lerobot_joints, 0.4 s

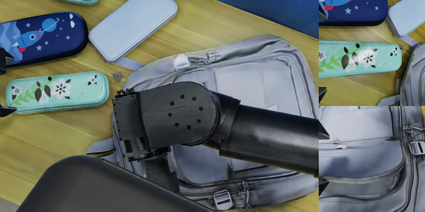R joints -58 -10 103 -102 48 -25 100, 270 16 130, 33 -29 -90, -48 77 -42, 61. L joints 57 40 21 -121 -7 19 -53, 187 363 75, 25 -41 -88, -86 -52 0, 97. Camera 156 14 914, 15 7 -99, 43 -90 0
{"right_j1.pos": -58.5, "right_j2.pos": -10.3, "right_j3.pos": 102.8, "right_j4.pos": -101.6, "right_j5.pos": 48.1, "right_j6.pos": -25.1, "right_j7.pos": 100.3, "right_grip.pos": 57, "left_j1.pos": 56.5, "left_j2.pos": 39.9, "left_j3.pos": 21.5, "left_j4.pos": -121.4, "left_j5.pos": -6.6, "left_j6.pos": 19.5, "left_j7.pos": -52.9, "left_grip.pos": 91}

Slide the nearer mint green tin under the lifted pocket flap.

{"right_j1.pos": -68.4, "right_j2.pos": -18.3, "right_j3.pos": 99.1, "right_j4.pos": -99.4, "right_j5.pos": 33.1, "right_j6.pos": -36.2, "right_j7.pos": 89.8, "right_grip.pos": 42, "left_j1.pos": 56.5, "left_j2.pos": 39.9, "left_j3.pos": 21.5, "left_j4.pos": -121.4, "left_j5.pos": -6.6, "left_j6.pos": 19.5, "left_j7.pos": -52.9, "left_grip.pos": 90}
